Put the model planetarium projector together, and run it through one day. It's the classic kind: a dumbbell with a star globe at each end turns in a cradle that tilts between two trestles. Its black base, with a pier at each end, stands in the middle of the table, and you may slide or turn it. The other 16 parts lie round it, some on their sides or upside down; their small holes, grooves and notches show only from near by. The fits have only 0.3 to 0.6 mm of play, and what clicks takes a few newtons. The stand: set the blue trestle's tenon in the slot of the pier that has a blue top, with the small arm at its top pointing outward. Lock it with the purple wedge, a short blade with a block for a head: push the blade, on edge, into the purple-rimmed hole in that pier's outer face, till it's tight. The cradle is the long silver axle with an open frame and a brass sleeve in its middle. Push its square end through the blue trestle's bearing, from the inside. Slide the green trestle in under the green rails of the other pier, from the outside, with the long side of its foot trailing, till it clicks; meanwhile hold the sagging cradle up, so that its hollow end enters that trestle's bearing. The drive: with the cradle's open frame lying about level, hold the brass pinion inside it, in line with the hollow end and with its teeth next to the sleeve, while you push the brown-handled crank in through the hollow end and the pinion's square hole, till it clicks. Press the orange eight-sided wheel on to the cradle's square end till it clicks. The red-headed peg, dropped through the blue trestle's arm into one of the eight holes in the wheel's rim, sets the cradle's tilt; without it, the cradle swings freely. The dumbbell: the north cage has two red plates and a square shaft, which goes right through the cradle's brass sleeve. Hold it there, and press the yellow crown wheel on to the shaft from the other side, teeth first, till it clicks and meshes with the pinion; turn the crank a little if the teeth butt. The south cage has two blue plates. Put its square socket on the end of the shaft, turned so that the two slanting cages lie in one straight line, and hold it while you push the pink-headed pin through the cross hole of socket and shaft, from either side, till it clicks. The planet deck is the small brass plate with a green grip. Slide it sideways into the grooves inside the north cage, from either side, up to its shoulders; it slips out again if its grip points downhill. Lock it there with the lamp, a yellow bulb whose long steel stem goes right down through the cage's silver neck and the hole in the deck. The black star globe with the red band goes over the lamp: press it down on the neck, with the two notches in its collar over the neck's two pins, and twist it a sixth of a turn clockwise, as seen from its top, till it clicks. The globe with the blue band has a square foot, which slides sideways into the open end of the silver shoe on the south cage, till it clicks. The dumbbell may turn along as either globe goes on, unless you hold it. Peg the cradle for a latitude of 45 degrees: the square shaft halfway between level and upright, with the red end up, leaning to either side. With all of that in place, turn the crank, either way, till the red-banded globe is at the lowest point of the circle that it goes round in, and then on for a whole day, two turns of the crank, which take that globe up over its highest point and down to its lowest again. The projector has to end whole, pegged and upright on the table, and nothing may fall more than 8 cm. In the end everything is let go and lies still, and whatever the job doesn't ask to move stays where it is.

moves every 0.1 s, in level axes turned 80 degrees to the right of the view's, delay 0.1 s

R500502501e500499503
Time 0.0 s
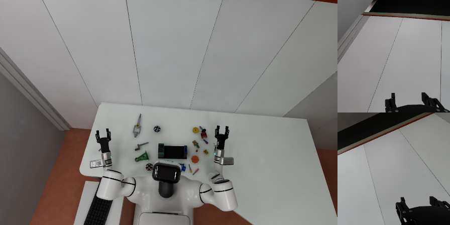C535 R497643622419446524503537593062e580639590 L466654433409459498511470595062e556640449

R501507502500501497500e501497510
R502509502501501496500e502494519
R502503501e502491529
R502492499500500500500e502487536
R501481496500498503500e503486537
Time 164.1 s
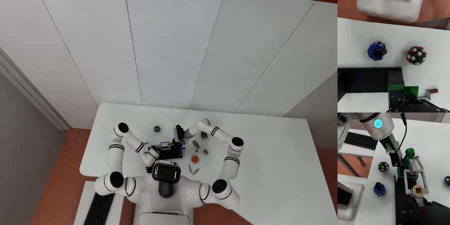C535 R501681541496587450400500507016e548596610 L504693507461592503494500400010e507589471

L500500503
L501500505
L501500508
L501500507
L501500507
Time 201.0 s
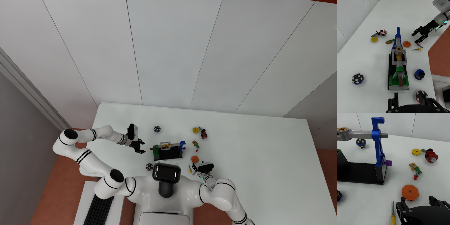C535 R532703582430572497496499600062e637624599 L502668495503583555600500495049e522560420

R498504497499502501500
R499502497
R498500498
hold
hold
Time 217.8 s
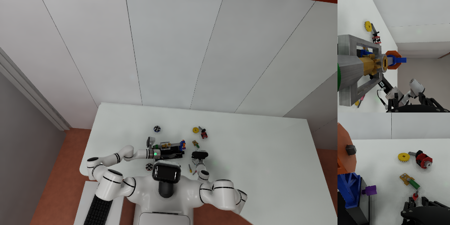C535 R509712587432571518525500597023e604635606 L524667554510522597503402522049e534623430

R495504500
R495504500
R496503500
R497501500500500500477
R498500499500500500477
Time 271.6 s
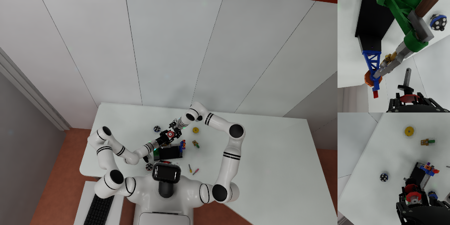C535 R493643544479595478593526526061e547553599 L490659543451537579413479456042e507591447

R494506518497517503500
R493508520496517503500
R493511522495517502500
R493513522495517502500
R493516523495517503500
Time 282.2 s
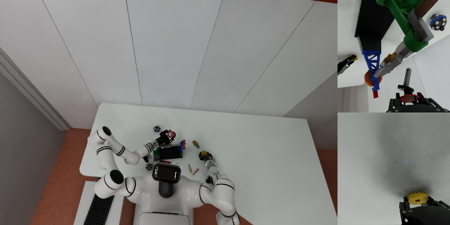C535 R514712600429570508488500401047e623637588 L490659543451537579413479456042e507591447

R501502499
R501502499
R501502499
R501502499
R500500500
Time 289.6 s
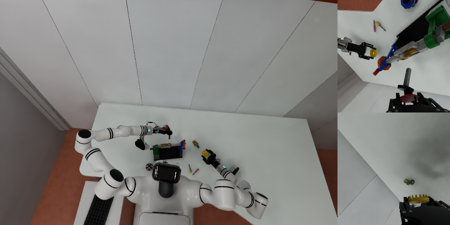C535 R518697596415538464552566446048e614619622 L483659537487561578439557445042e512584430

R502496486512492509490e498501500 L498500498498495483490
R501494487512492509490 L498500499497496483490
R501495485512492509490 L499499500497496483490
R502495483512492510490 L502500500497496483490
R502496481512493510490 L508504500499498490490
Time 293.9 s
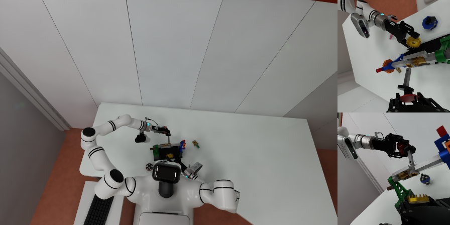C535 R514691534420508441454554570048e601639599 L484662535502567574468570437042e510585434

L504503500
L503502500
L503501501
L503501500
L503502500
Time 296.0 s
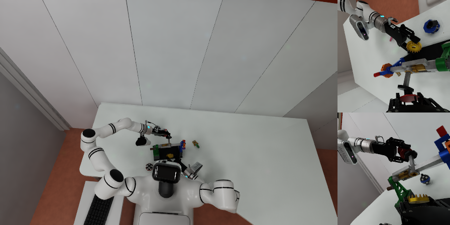C535 R514691534420508441454554570048e601639599 L488666535503567574470571437042e511587433

L506505499
L507506499
L506506500
L506506500
L506506499
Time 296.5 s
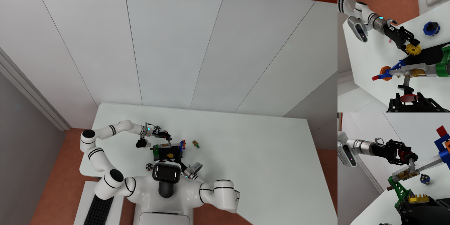C535 R514691534420508441454554570048e601639599 L490668535502567574470571437042e512588432

L506506499
L506506499
L506505499
L506505499
L506506499
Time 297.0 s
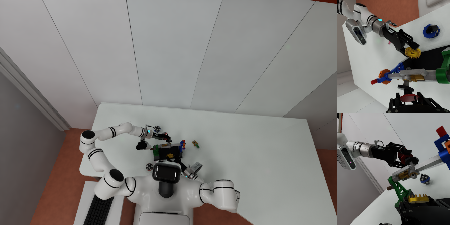C535 R514691534420508441454554570048e601639599 L492670535502567574470571437042e512589432

L506505500
L504504500
L503502500
L503503499
L503503499
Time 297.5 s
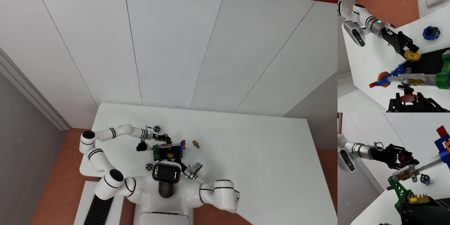C535 R514691534420508441454554570048e601639599 L494672535503567574470571436042e512590432

L503502500
L503502500
L502502500
L502501500
hold
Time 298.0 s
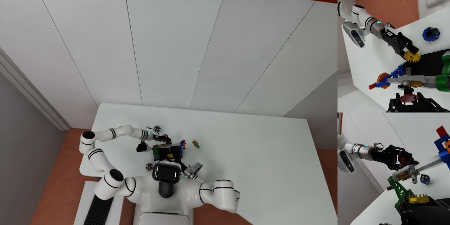C535 R514691534420508441454554570048e601639599 L495672535503567574470571436042e511586435

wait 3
L501500499495496500490
L501500499490492500490
L501499499488493502490
L501499499488493503490
L501498499488493503490
L502498499488492502490
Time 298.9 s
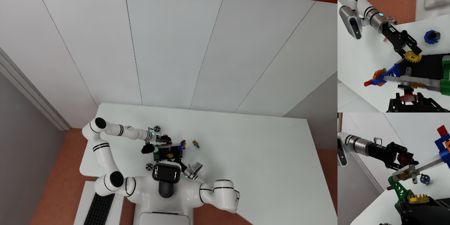C535 R514691534420508441454554570048e601639599 L495672534490580559485558420042e509564454

L502499500488492502490
L502499501487492502490
L502499501487492502490
L502499500488492501490
L503499500488491501490
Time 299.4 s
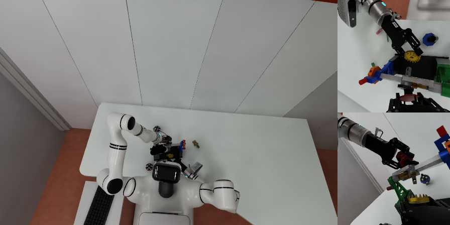C535 R514691534420508441454554570048e601638600 L495672534480590538499539408042e520547485

L503500500487491501490
R497497500500500499490 L502500501488492501490
R494494501501500498490 L502500500491494501490
R494493501 L502500500493495501490
R497497502501501499490 L502500500495497500490
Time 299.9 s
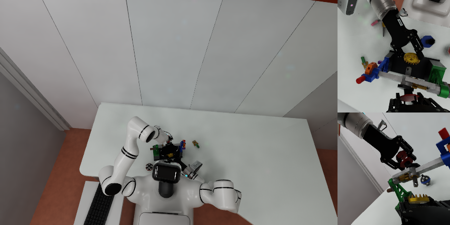C535 R512689534420509441455554571048e602637602 L495671535474595518513522403042e533545500

R497498501 Le497501498
R497497501501501498490 Le493500495
R496496501
R496496501
R497498501501501498490
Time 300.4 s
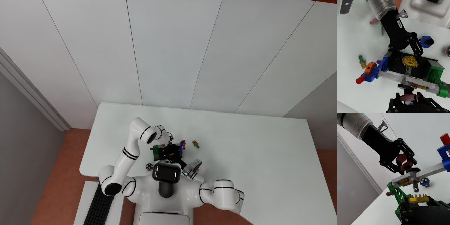C535 R510687534419512442457555572048e603636604 L495671535474595516514520403042e534545501

R498498500
hold
hold
hold
hold
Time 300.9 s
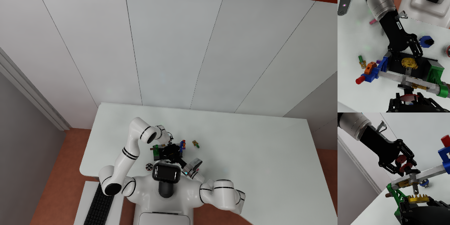C535 R510687534419513443458555572048e604636605 L495671535474595516514520403042e534545501

R499498500
R497496500500500499490
R496496500
R497498500
R498499500
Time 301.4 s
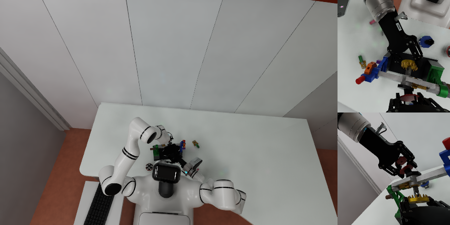C535 R509685534419514443459555572048e604635606 L496671535474595516514520403042e534545501

R498498500
R498498500
R498498499
R498499499
R497497500
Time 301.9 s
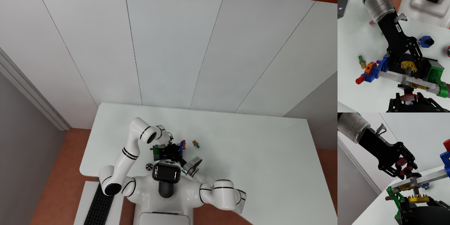C535 R508685534419514443459555572048e604635606 L496671535474595516514520403042e534545501

R495496500
R495495500
R500500500
R500500500500500500490
hold
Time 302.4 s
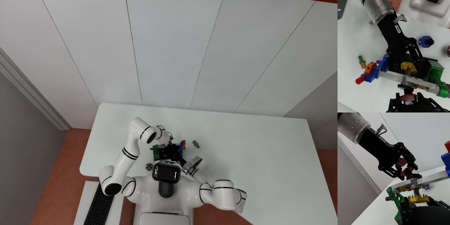C535 R507684534419514443458555572048e603635606 L496671535474595516514520403042e534545501

hold
hold
hold
R498499500
R496497500501501500490
R494496500
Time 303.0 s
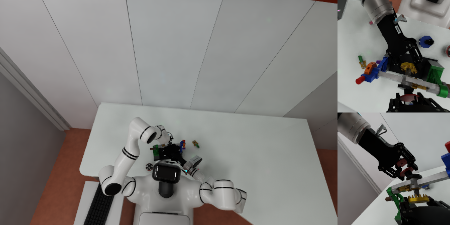C535 R507684534419515443458554573048e603635607 L496671534474595516514520403042e534545501

R495496500
R495496500
R495496500
R495496500
R497497500
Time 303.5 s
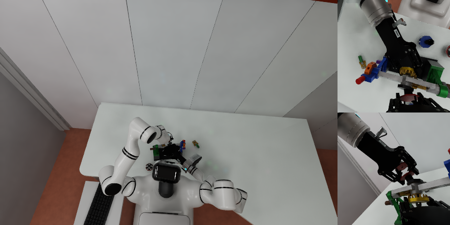C535 R504682535419515444459554573048e603634607 L496671534474595516514520403042e534545501

R498499500
R498498500
R497498500
R497498500
R498499500
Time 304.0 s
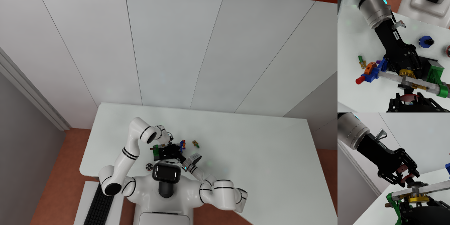C535 R503681535419515444459554573048e603634607 L496671534474595516514520403042e534545501

R498499500
R498499500
R498499500
R498499500
R500500500
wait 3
R499499500
R498498500
R498497500
R498497500
R498497500
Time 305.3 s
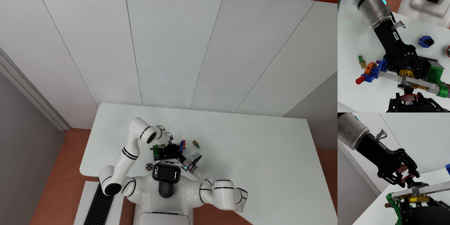C535 R503681535419516443459554573048e603634608 L495671534474595516514520403042e534545501

R498497500
R498497500
R498497500
R498497500
R498497500
R498497500
R498497500
R499498500 L501501500500500500514
R500500500 L501501500500500500510
R500499500500500500514 L503493498500500500508
R500499500500500500510 L501482498
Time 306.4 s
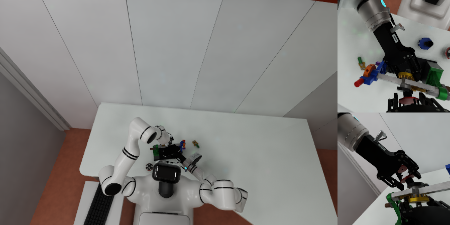C535 R503681535419515444459554573048e603634608 L497671534475596516514520403050e535543501

R504498504499500500508 L505473496502501503476
R509497507 L509468494504502505476
R510497507 L507470494504502505485
R512499509502500498460 L494470495506503507500
R516500511504500495460 L483468493507504510500
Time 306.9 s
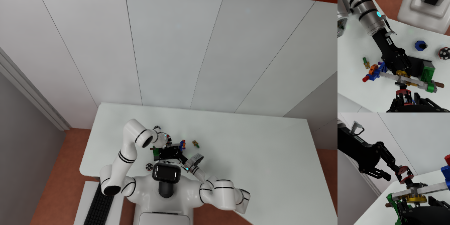C535 R507679537419516444459554574044e606632611 L500657530470593522510526404027e542533496

R516502513504501494473 L480469493507505510500
R512504512505501492487 L475474501507505510500
R510507510507500489500 L469477505507504510500
R509506509507500489500 L470479507506504509500
R500500500500500500500 L500500500500500500500
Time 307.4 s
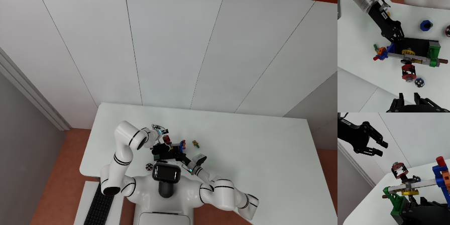C535 R512681543423534447468552579016e613627615 L488645530457583535497538407027e545528491

R500500500500500500500 L500500500500500500500
L495496501
L493495500
R502502501 L497498500
L498499500
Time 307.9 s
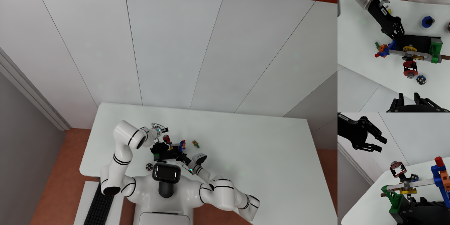C535 R512681543422534447468551579016e614626615 L488645530458583535497538407027e545528490

L498499500
R503503500500500499500 L493496501501500502500
R505506501501500497500 L489493501501500503500
R508508506505500492500 L480489508504503508500
R508507511508500488500 L472486515507505512500
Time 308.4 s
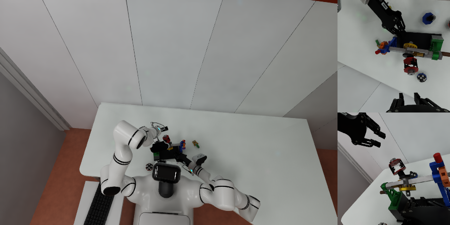C535 R514683544425540448471551581016e615626615 L483642532453579539493540409027e544530492

R507506508506500491500 L480492511505503509500
R509509509507500490500 L481502507506503510500
R511511513510500486500 L475507507508505514500
R510509513509500487500 L480520493507504513500
R509511512508500488500 L486527483506503512500
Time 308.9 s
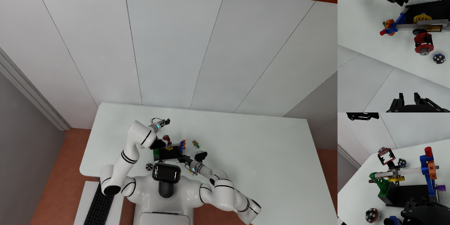C535 R519688550436563456481543588016e617626613 L471642536441561553475549416027e538543501

R506508509507500491500 L492527480504502508500
R504506508506499492500 L499523477504501506500
R504508509506499491500 L503521473504501507500
R504509511507499491500 L506524468504501507500
R502504506505500495500 L505515480502501504500
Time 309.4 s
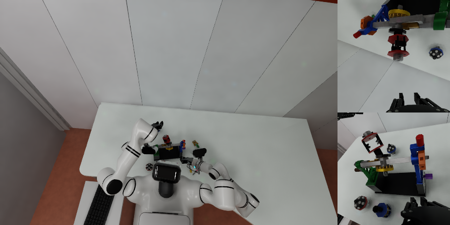C535 R523693556450579464488534593016e609628615 L471654524435546560464551421027e523569502

R502502504504500495500 L510510481502501503500e482526480
R505505507505500492500 L516506478503502505500e479535472
R505506510507500491500 L520513469504499504500
R502503505504499494500 L512508481502500503500
R503501504504499494500e479497504 L516505484501500502500e491523477
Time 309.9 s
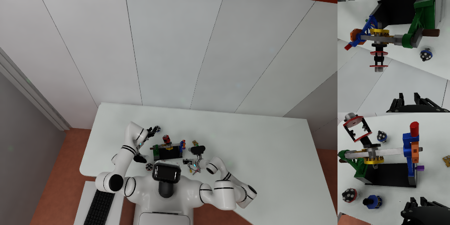C535 R526696559460587472492528596016e599628616 L477659513432540562460551424027e514588491

R508502508506500492500 L523499482503501505500e491530468
R509502509507499491500 L527502475504500503500
R505501504504499495500 L517502484
R503500503504500495500 L519498488502500502500
R507502506506500491500 L526493485502501505500e489514428
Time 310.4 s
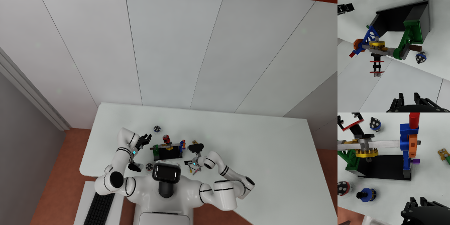C535 R530697563473594481495519598016e589627616 L489658506432532565453548427027e512601476

R507502506507499491500 L527492478504499503500
R503500503504500495500 L515496485504498501500
R503501502504500494500e479494498 L517492489503499502500e508512461
R505503505506500491500e473493495 L525486489503500505500e514514451
R504503506507499491500 L529486484504499503500
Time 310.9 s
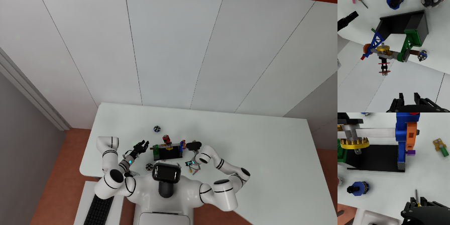C535 R534699567488599491497509600016e578625614 L501653499430524567449548429027e514608451

R502501502504500495500 L517492490503499502500
R502505500503500496500 L515487493503500504500e513507475
R504512502504500493500 L520477495503501507500e518508469
R503513502505499492500 L524475493504500506500
R501507499503499496500 L514486495503500503500
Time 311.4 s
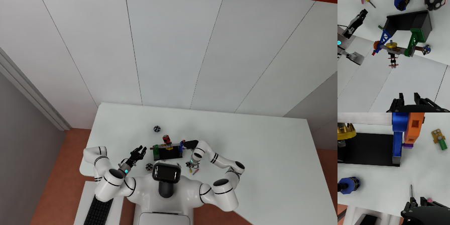C535 R536703569500600500498500600016e570624610 L512644495429513569443546432027e521614435

R500502497 L504484500504500504500e508497482
Re497496502 L500476504504501508500e507492478
Re497496503 L500477503504500508500
R498499501 L500482503503500506500
L500489502502500503500e506493484
